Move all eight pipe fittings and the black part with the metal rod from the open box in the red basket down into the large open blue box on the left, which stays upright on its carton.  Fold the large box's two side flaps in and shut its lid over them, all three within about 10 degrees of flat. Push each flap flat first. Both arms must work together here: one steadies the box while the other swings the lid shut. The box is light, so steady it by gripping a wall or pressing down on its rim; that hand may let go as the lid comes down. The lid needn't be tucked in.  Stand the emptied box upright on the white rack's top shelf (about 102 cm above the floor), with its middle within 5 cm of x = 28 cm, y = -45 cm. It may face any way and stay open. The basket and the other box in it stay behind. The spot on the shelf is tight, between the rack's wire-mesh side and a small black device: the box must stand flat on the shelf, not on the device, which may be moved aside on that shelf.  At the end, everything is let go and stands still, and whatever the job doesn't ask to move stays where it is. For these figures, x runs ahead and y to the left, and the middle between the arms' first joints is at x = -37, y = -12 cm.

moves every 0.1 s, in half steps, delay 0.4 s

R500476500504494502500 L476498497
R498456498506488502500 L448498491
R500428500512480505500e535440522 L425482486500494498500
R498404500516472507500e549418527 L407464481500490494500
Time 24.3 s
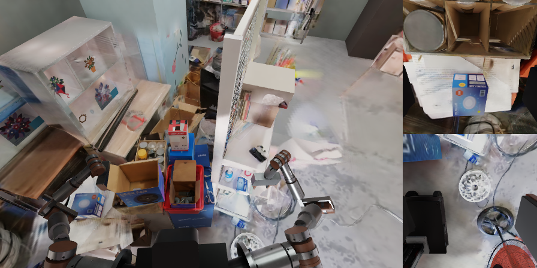C552 R591784374498600503600502505072e641757334 L365783378498600501507501400072e316740325

R501394516518468507500 L433430478503482488500
R496392530520466509500 L469400478505476480500
R489406552520466509500e521426525 L491390482507474478500
R484420573520466509500e519426519 L501390482507474478500
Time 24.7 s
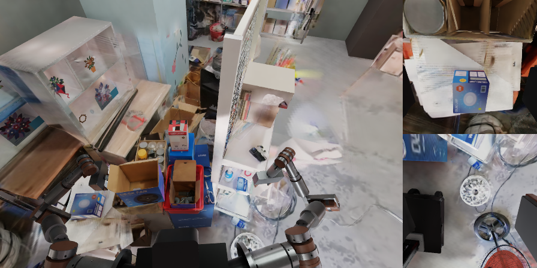C552 R590769374493599510598505520072e645748338 L352779377502600502509502400072e310736319

R484436585518468507500 L505390482505476476500
R479450595518470507500 L505388484505474476500
R475456599516470509500 L505394486507476478500
R475456599516470509500 L507400484507478478500
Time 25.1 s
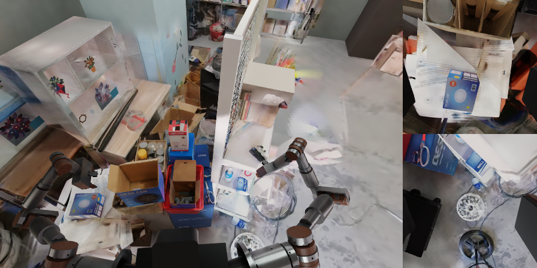C552 R588748385481596522587507548072e648734344 L350756372519598509527504404072e302728313

R475458591516472509500e468476530 L503426488505482484500
R478462585514474509500 L498450492503488490500
R483472563510480505500 L498476494500494496500
R486482541506486502500 L496494498
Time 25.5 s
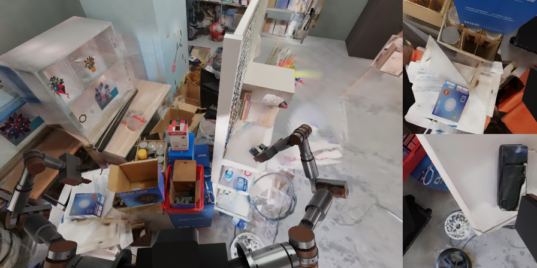C552 R584737407469591529573503569072e644728350 L353733369534592518543502410072e300722312

R491492520502494502500 L496500498
R496500502 L496502498
R498504498 L494502498
R498504498 L494502498
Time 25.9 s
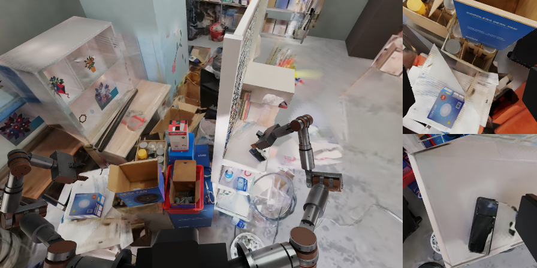C552 R580731422460586531560499580072e639724355 L353726368538590522548502412072e299719311

R498504498
R498504498
hold
hold
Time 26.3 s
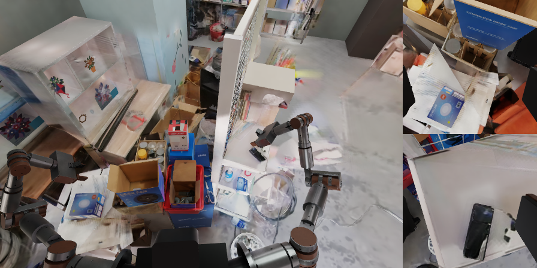C552 R580730423460586531560499580072e638723355 L353726368537590522548501412072e298718310

L496500500498498500500e498496496
L486500497496492500500e491488485
L472500493494486500500e481480471
L459498488492480502500e476466459
L449494487490476503500e473450449
L447488487490472505500e473432445
L447478487490468507500e477416445
